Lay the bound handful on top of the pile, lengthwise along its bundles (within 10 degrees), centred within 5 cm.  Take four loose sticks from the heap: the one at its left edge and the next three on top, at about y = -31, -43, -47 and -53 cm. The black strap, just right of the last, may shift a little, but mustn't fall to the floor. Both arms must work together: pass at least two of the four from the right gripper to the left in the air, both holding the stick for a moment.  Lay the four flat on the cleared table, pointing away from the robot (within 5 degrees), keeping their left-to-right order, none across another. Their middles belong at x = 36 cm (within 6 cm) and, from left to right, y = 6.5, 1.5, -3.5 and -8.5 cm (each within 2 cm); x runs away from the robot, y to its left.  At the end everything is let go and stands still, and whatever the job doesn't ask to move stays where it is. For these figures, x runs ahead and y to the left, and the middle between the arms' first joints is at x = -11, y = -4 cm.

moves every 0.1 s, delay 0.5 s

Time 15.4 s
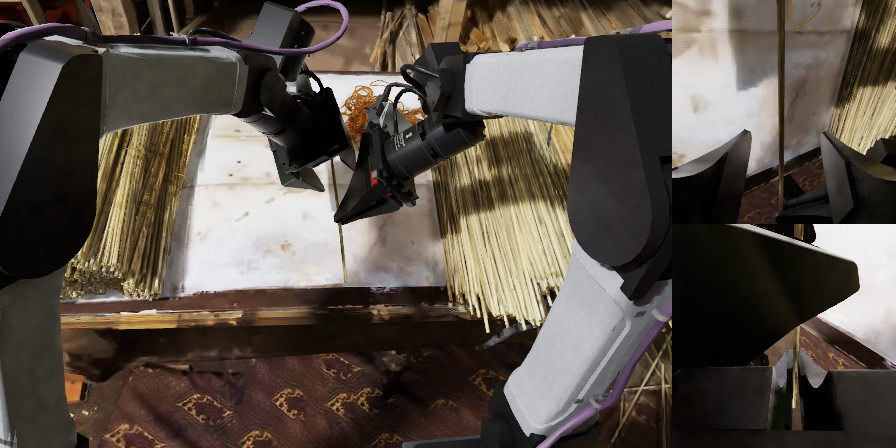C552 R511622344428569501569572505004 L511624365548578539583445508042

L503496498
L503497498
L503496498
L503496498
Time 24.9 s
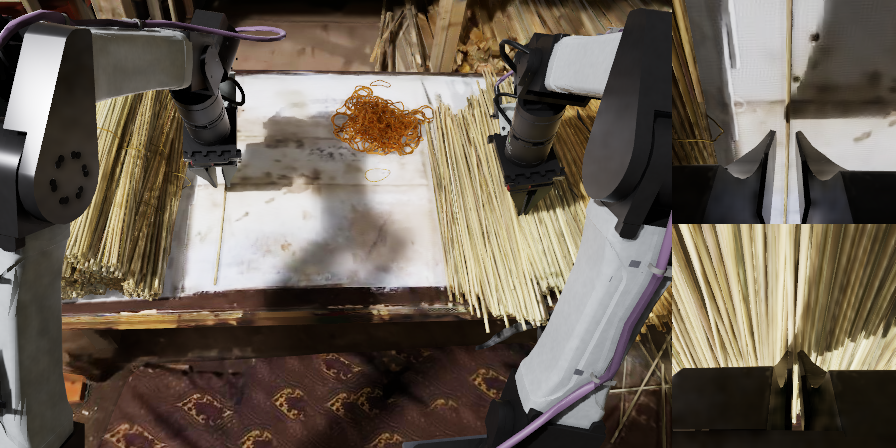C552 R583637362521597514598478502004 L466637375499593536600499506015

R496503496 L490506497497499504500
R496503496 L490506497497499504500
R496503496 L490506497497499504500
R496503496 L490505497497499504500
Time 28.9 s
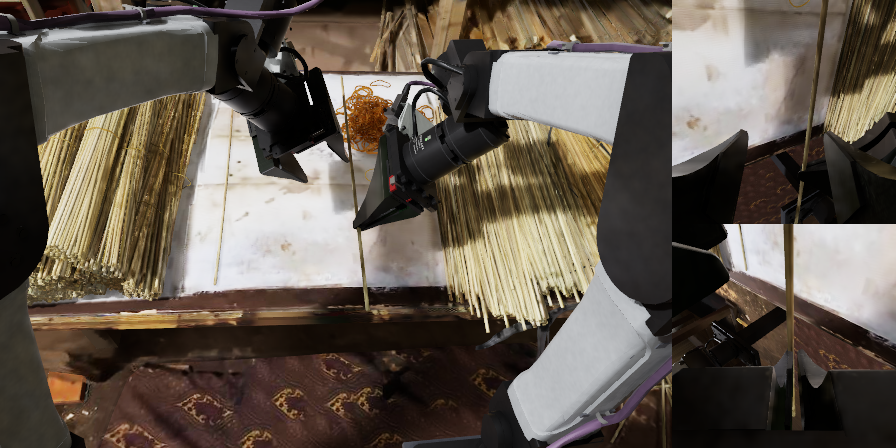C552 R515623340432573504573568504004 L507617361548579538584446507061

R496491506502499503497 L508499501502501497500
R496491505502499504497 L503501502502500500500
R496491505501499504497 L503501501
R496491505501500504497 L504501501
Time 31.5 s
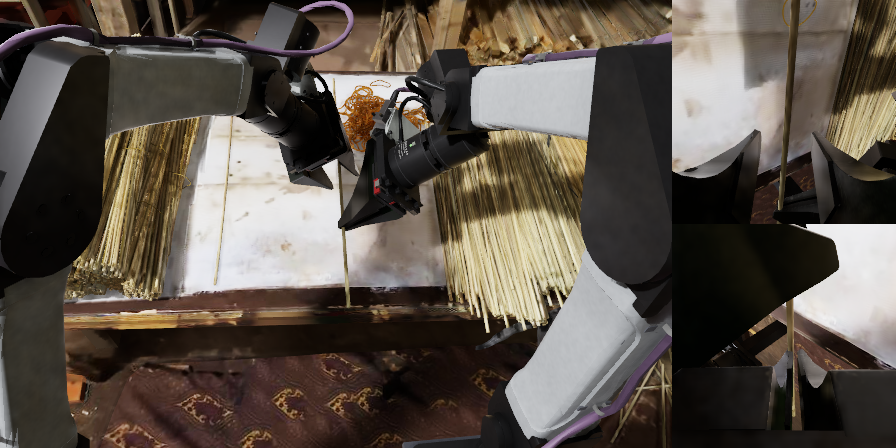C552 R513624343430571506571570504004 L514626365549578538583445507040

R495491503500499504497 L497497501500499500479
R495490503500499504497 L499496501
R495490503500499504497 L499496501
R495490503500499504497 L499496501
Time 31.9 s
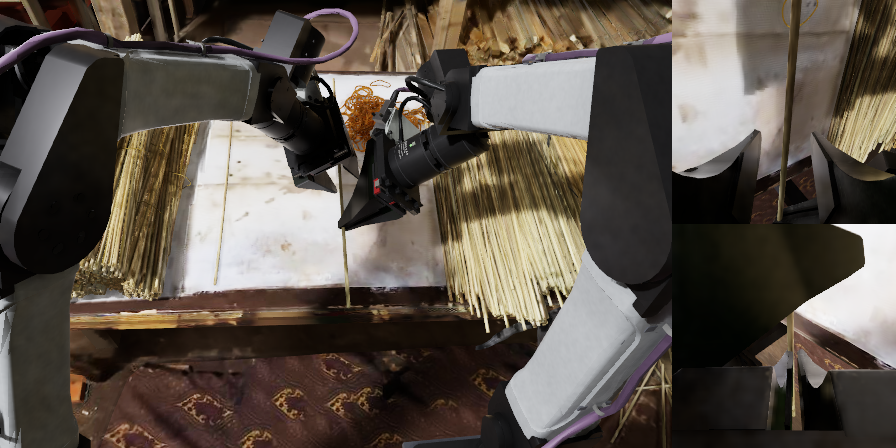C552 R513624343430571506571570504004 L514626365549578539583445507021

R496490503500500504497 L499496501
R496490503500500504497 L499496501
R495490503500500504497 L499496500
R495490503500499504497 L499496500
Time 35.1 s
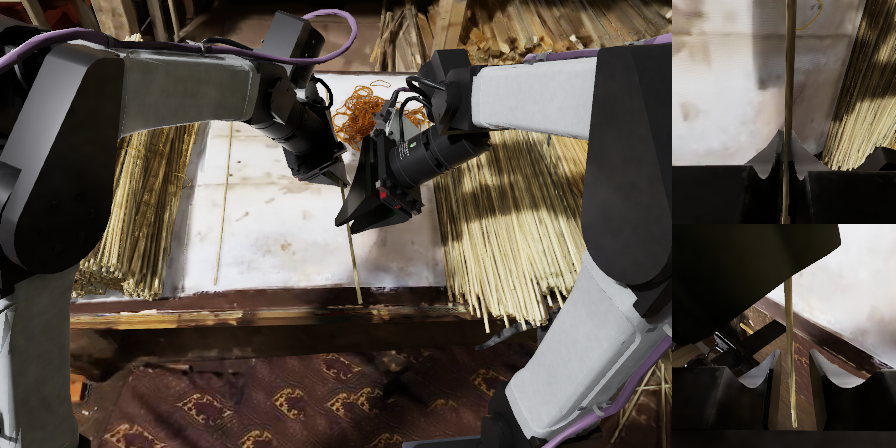C552 R515624342432573506573568505023 L514627365548579539583445510003

R581500502498498471500 L451508516498504532498
R583499503500498470500 L441518513495504538498
R584498506501498470500 L435523509493504541498
R585497508501498470500 L432524506492505542498
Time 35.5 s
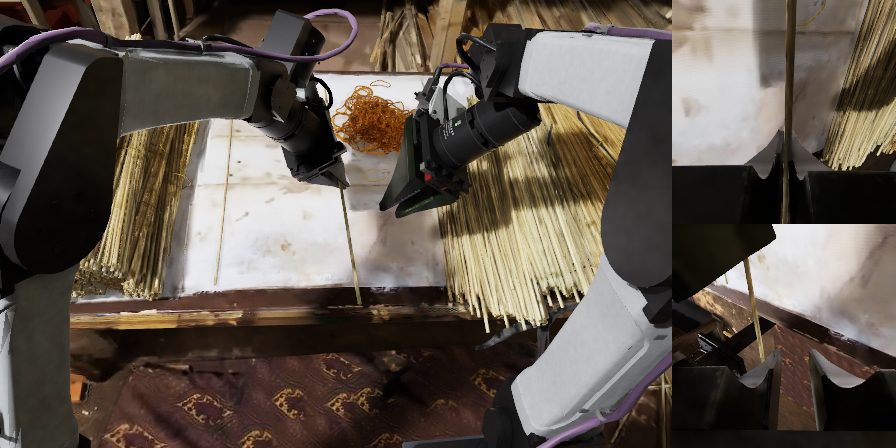C552 R534618347444582513583556505023 L513625365546580538584447510003

R585498515503498470500 L432526508492505537498
R585499521506499470500 L432529511493505531498
R577504520506498475500 L435533514493505523498
R569508520506498479500 L441534518494505517498
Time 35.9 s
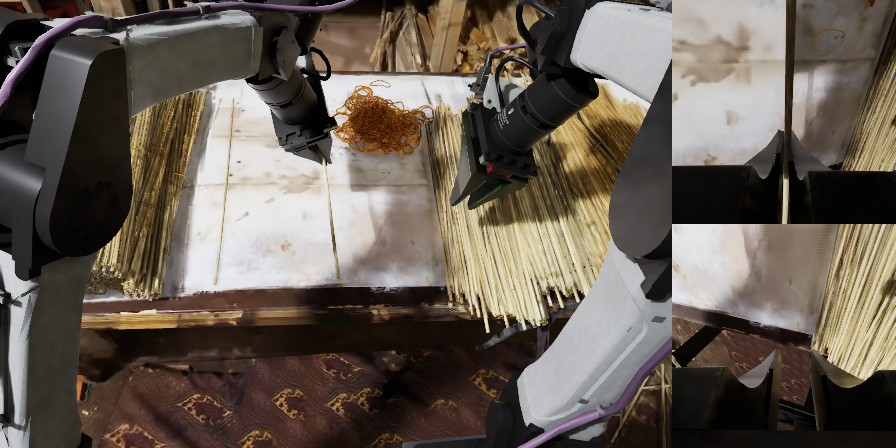C552 R559619351471594516596529505023 L503624373525588540595469510003

R554516514504498487500 L455528516496505512498
R542522509502498493500 L467521511497506509498
R529520506501498497500 L481512507499507507498
R520517504 L489507507500507506498
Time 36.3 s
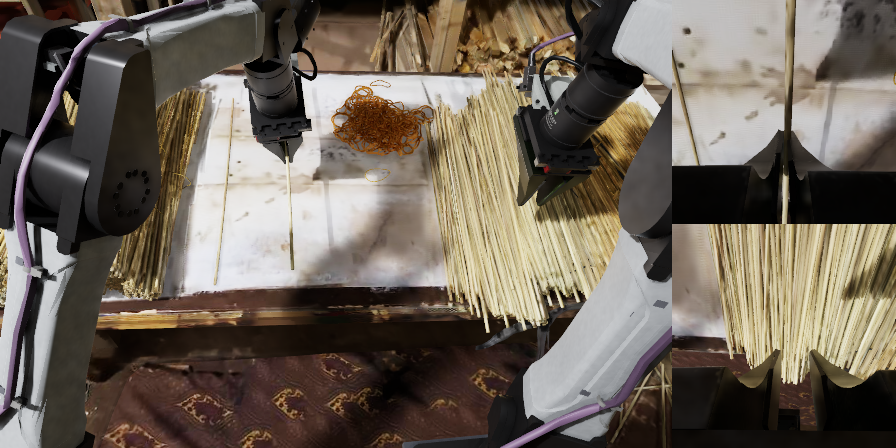C552 R582621354498598518600502505023 L488630379502593536599494511003

R511508504 L496508505500506504498
R506503503 L499509504500505503498
R505498505502499500500 L498509504499505503498
R506495506502500500500 L498509502499505503498
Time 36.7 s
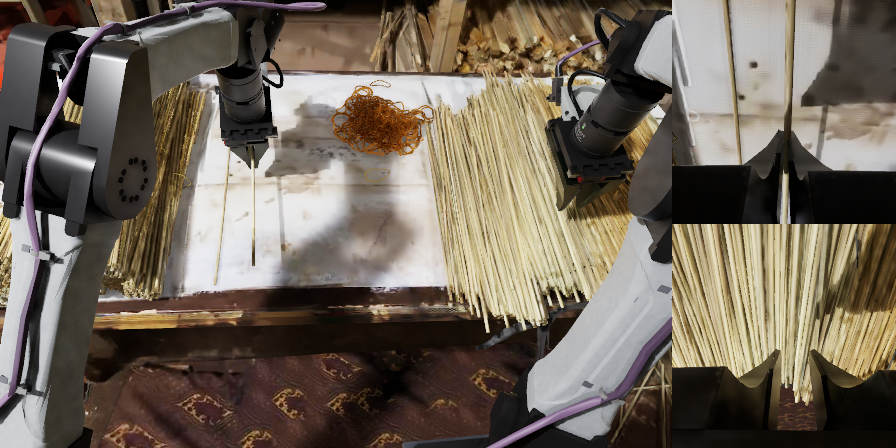C552 R597627356507598520599491506023 L477637382497594533599500511003

R505495505 L497509501498504503498
R505496505 L497508501499505503498
R505496505 L497508501499504503498
R505496505 L497508501498505503498
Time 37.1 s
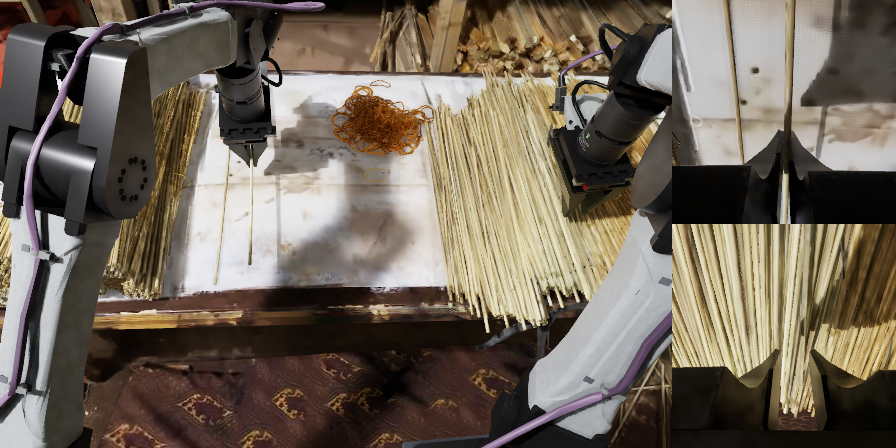C552 R599629357508597521599490507023 L477637383497594534599499510003

R505496505 L497508500498505503498
R505496505 L497508500498504503498
R504496504 L497508500498505503498
R502496503 L497508500498505503498
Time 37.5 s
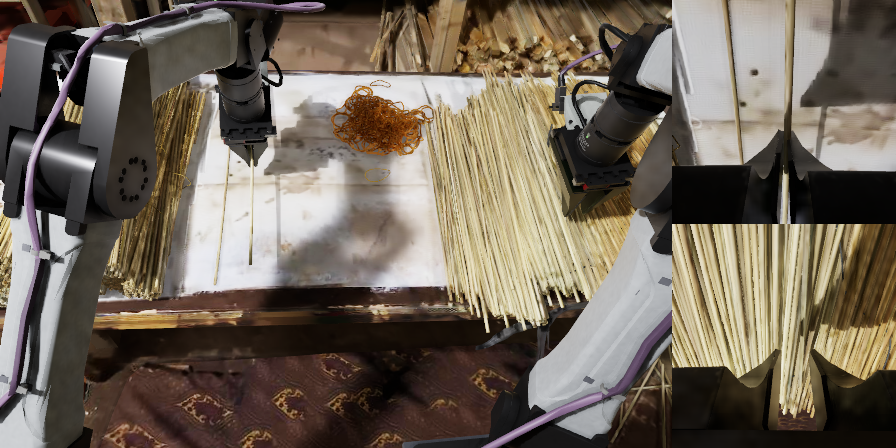C552 R599629357508597521599490507023 L477637384497594535599499510003

R500497502 L497508500498505503498
R499498501 L497508500498505503498
R499498501 L497509500498505503498
L498507500498504503498
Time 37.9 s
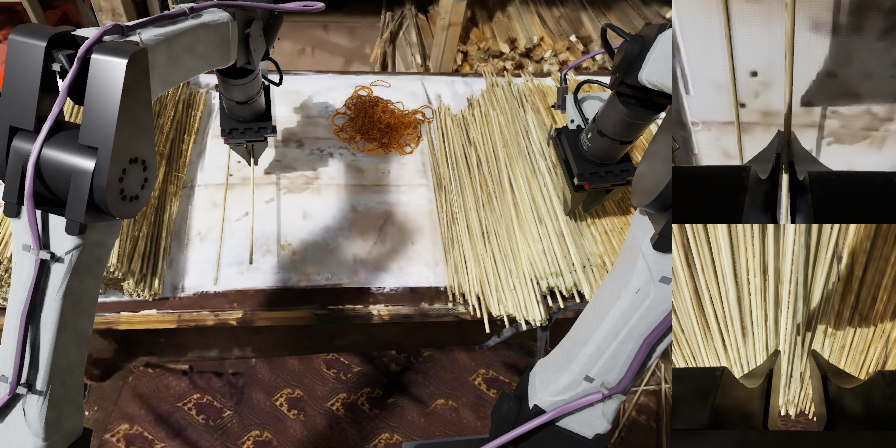C552 R600629358509597522599489507023 L477637384497594535599499510003

L498504500499503502498
hold
hold
hold
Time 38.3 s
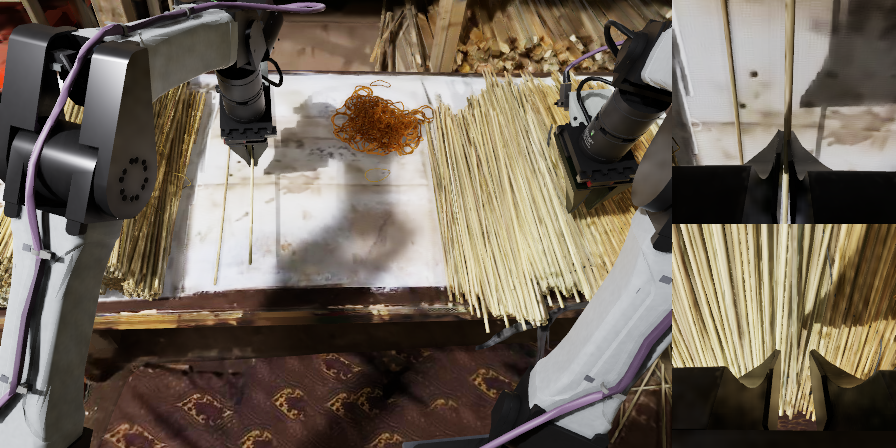C552 R600628358509597522599489507023 L477638384497594534600500509003

hold
hold
hold
hold
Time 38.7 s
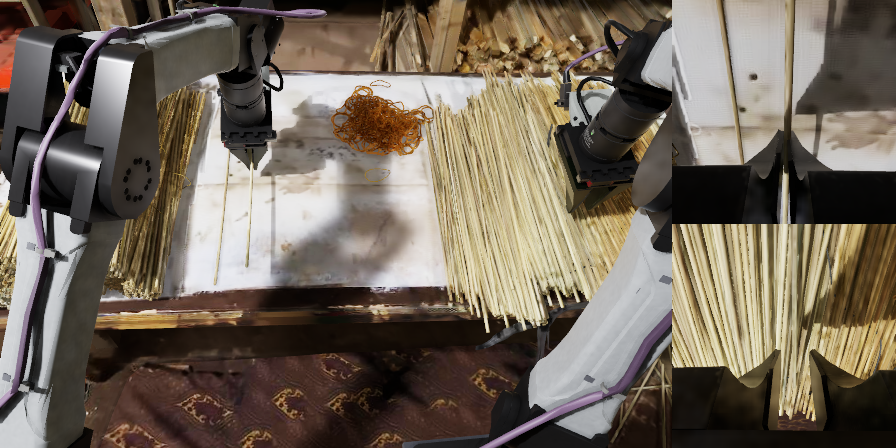C552 R600628358509597522599489507023 L477639383497594533600501508003

hold
hold
hold
hold
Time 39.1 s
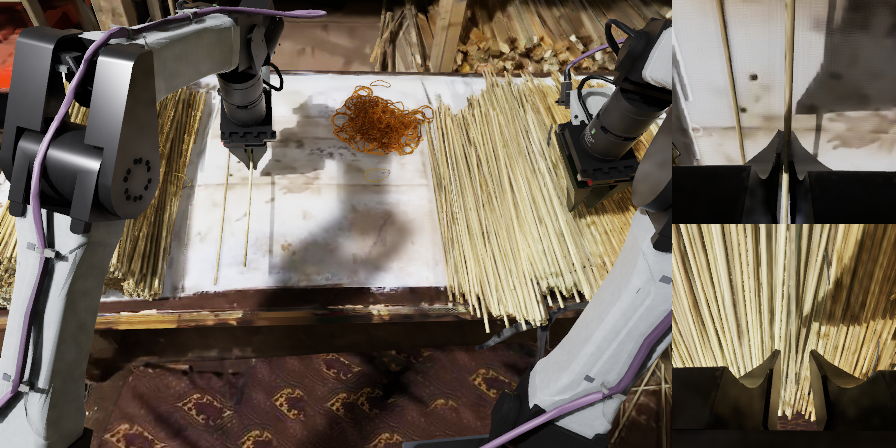C552 R601628359509597523599489507023 L477639384497594533600501506003

R500506498499500501492 L498505500500499501498
R502512497497501502492 L497509502501499502498
R502517496496501502495 L497515502
R501518495495501502500 L497521502501500502498
R499514497496500502500 L497523500
R499511498497500502500 L497522498
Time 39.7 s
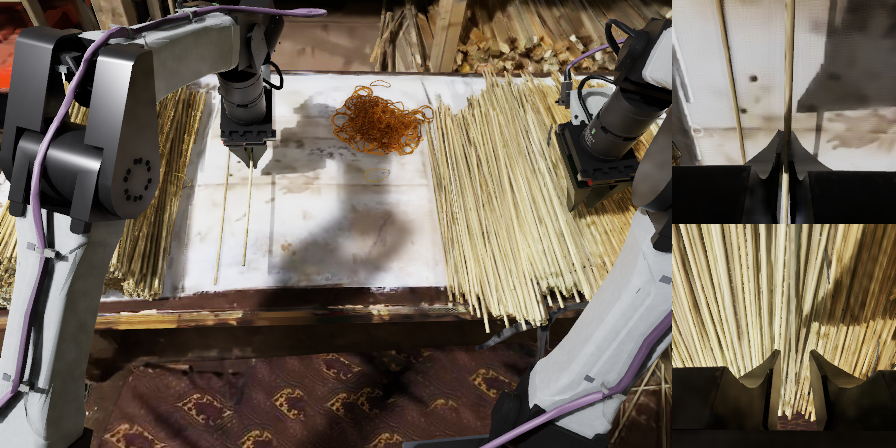C552 R601628359509597523599489507021 L477639384497594534600501506003

R499509498 L497516499
R499508498498500501500 L497510500
R498507498 L499507498500500501514
R498509498498500501500 L500506495498499500514
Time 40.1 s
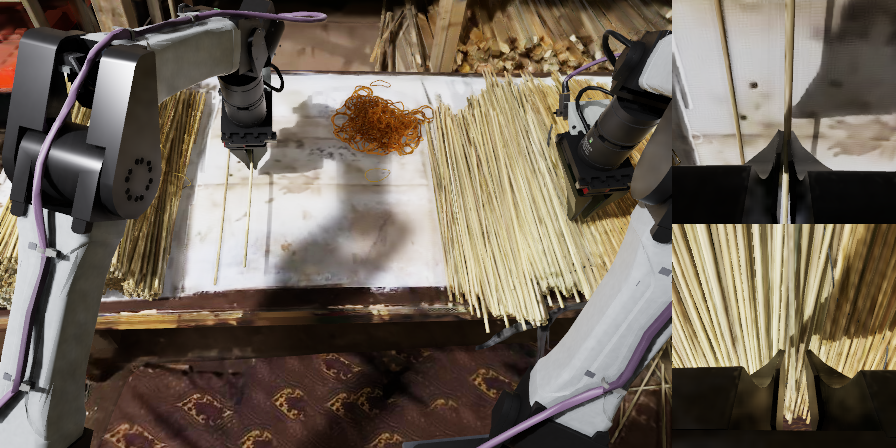C552 R601633357507598518599491506016 L477642385496594535600502506003

R498510498497500501500 L500506495498499500511
R498512497497500502500 L499506495
R498511498497500501493 L499490496500499500500
R497511498498500501493 L499473496502499499500
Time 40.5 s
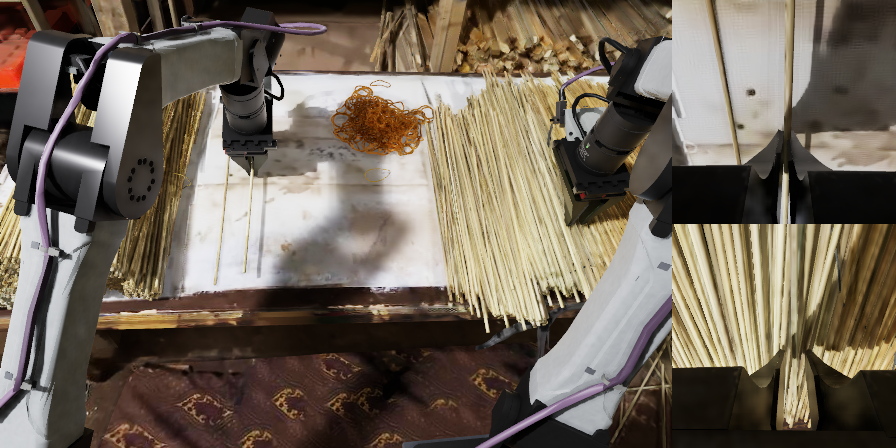C552 R601635357506599516600492506016 L477644385496594535600502505004

R497511498498500501486 L499462496
R497510497497500501490 L500451497
R497510497 L500448498503499499500
R497510497 L500452496503499499500
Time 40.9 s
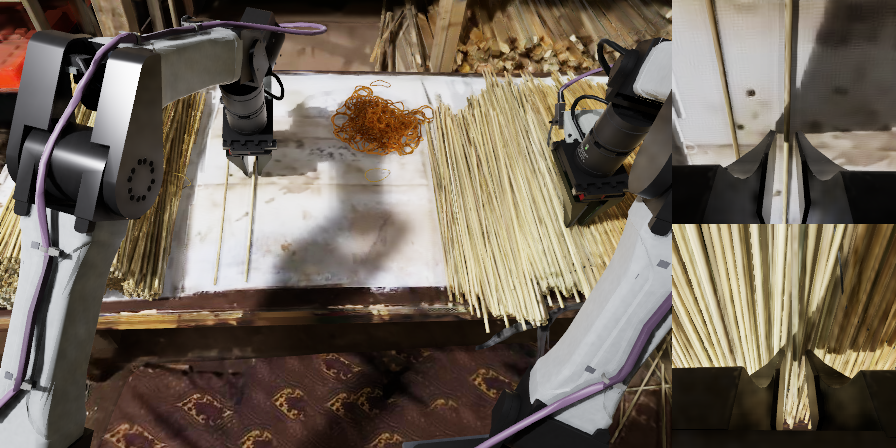C552 R601636357506599515600493506014 L477644385496594535600502505015

R498506498499500500500 L499463493
R499502499500500499497 L499471492
R499502499 L499485495500499499500
R498502499 L500496497500499499500
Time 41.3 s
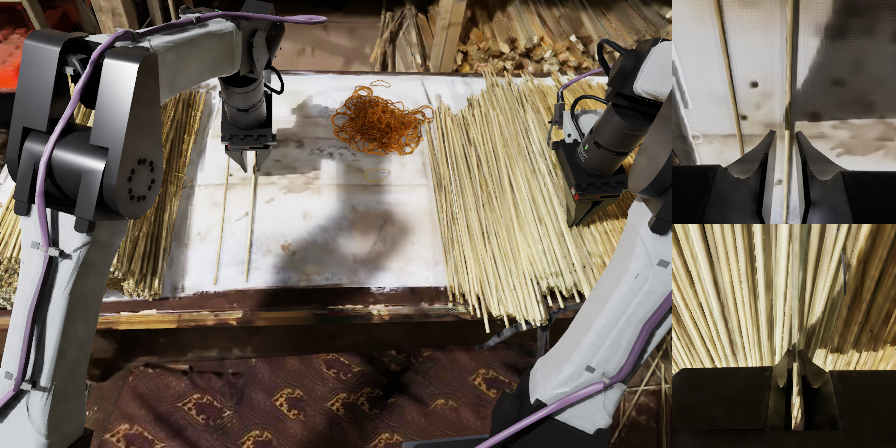C552 R601636357505599515600494506004 L477638385496594535600502505015

R498502499 L500496499
R498502499 L501496499
R498502499 L501495499
R499502499 L501495499
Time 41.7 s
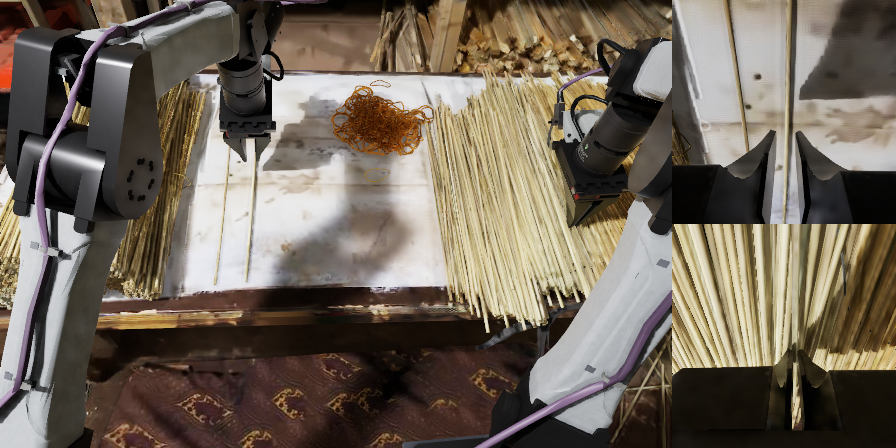C552 R601636357505599515600494506004 L477635384496594533600503505015

R498502499 L501495499
R499502498 L501495499
R498502498 L501495499
R498502498 L501495499
R498502498 L501495499
R499502498 L501496499
R499502498 L501496499
R499502498 L501496499
R498502498 L501495500
R498502498 L501495500
R493489497501500502497 L495482498504500500500
R489476496503500504497 L490470496508500501500
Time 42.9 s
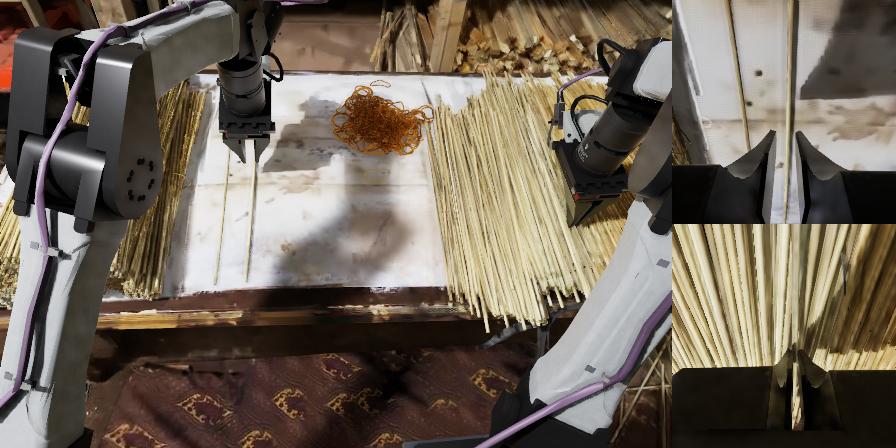C552 R601636357505599515600494506004 L477636384496595532600503505015

R486464497504500504497 L483455481509499501509
R483452498505501504497 L477441472511499501509
R471445501505500505497 L470434458510499501515
R458445501504500506497 L465435448507499502509
R435456498501498508497 L463443446506500501511
R419466494499498509497 L463450445504501500506
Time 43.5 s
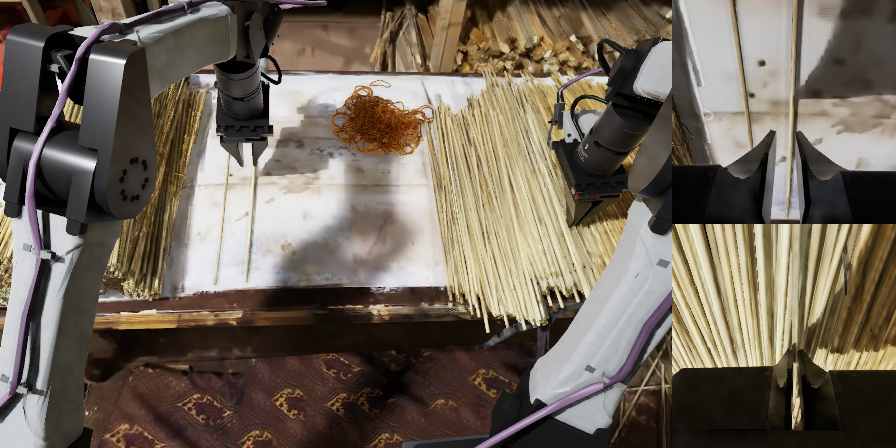C552 R600635356504599514600495506004 L475633379496595532600503505018

R415479486497500506497 L453460446502501500506
R418488480496503503497 L446466449500502501500
R419495481498506502497 L443473453499503501500
R421497487501507501497 L446478457499505501500
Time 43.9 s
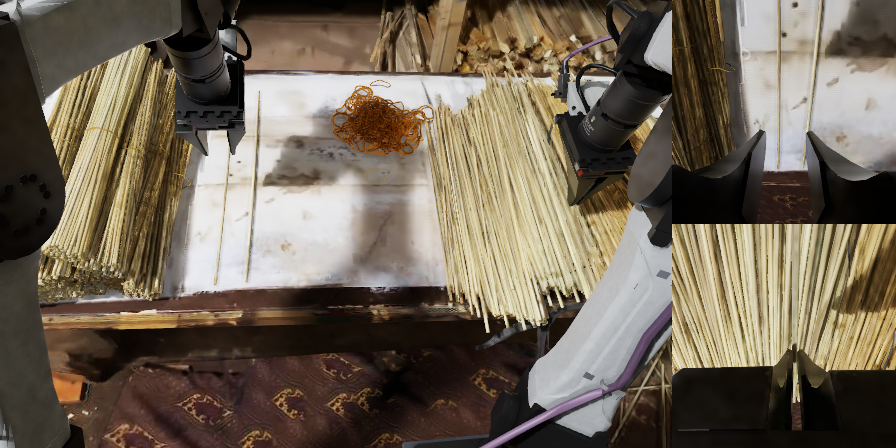C552 R592622359501598518600497508004 L467611364496591541600500507034

R422496490503508500497 L462487465498506500500
R423495491505508499497 L476492473498507499500
R424499490502509498497 L492498483497508499500
R425504488499509497497 L500501489497507498500
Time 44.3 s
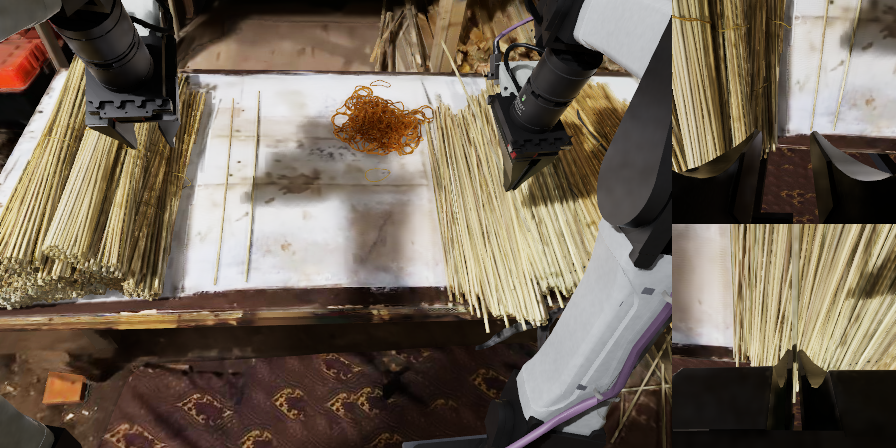C552 R564620357495599515599502515004 L448597350493588547599501512039

R427506489498509497497 L502506498497505499500
R428508492498509497497 L501509505497502499500
R433514496500509498497 L500509505
R436518500502509499497 L501508505
